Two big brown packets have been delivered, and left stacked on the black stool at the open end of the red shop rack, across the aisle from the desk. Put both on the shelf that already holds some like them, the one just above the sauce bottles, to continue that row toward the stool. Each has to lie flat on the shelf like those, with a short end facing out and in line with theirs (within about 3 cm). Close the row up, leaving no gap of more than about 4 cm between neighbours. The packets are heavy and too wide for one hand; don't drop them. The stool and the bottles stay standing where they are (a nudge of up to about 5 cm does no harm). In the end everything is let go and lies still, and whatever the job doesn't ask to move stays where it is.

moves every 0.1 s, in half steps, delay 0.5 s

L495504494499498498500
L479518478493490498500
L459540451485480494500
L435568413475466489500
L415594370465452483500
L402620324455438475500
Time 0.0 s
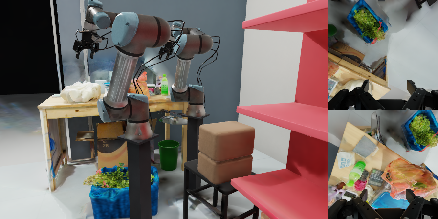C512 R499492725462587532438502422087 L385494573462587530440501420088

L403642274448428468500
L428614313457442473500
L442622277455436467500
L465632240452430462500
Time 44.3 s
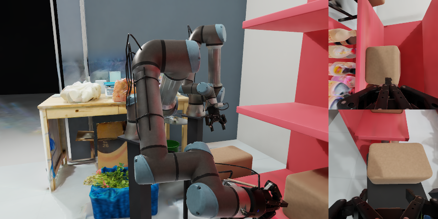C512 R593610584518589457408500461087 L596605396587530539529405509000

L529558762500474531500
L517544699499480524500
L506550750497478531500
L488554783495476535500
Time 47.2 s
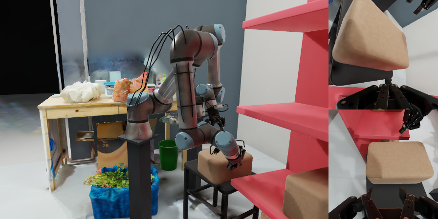C512 R592614583519589458408501461049 L602629508545564562564428527000

R486538486 L509514511
R486536486 L508514509
R484536484496500498500 L509514511
R484538484 L507516512
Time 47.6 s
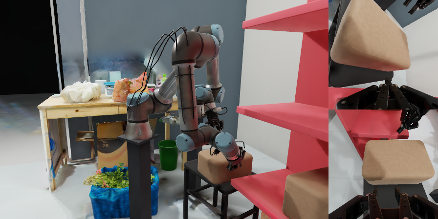C512 R590618581519588457408500460043 L602631509545564562564428527000

R486536486495500497500 L506514510
R484538484493500498500 L506514510
R484538484492500496500 L507516512
R486536486492500496500 L508514509
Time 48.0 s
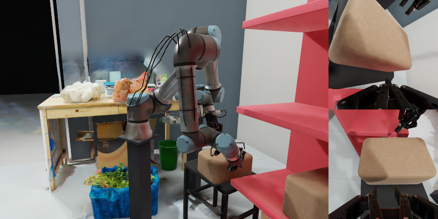C512 R589622579519588456408500460042 L603633510545564562564428527000

R487538487492500496500 L509514511
R487538487492500496500 L509516511
R490536488493500498500 L508514509
R488538486492500496500 L506514510
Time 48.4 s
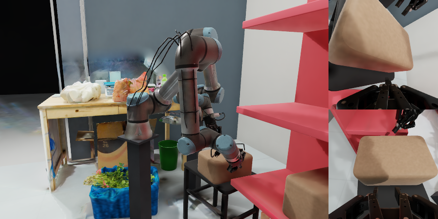C512 R587627577520586454408500460042 L604634512545564562564428527000

R488538486489500496500 L506514510
R486536486489500496500 L506514510
R486534486489500496500 L506514510
R488532486491500495500 L506514510
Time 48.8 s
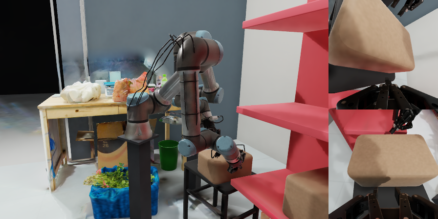C512 R585631576521585451408500460042 L604636513545564562564428527000

R488530486492500496500 L506512510
R490528488493500498500 L508512509
R491524486 L505510512
R494522484 L503508513
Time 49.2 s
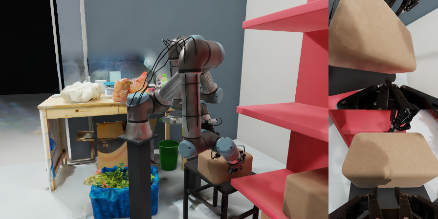C512 R584636574523582448408500460042 L605638514545564562564428527000

R497518484 L500506513
R499516483499500498500 L499506514
R500514484 L497506515
R498512486 L496506514
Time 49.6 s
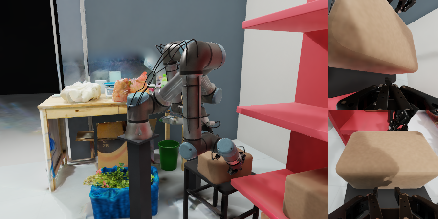C512 R583639573524580445408500460042 L606639516545564562564428527000

R500510487 L497504513
R501508489 L498504510
R502506490 L498502510
R502504490 L498502510
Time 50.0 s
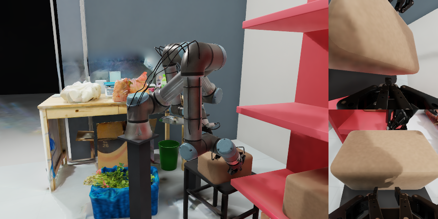C512 R583641571524579444408500460042 L606640517546564562564428528000

R502502490 L496502511
R502502490 L496502511
R501502489 L496502508
R501502492 L496502508
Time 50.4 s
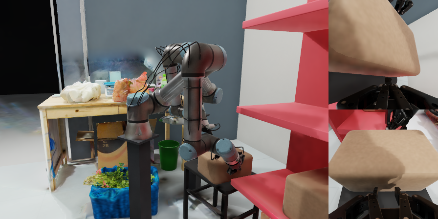C512 R583642569525579444408500460042 L605641518546564562564428528000

R499500490 L496500508
R501500492 L496500508
R501500492 L496500508
R502500490 L496500508
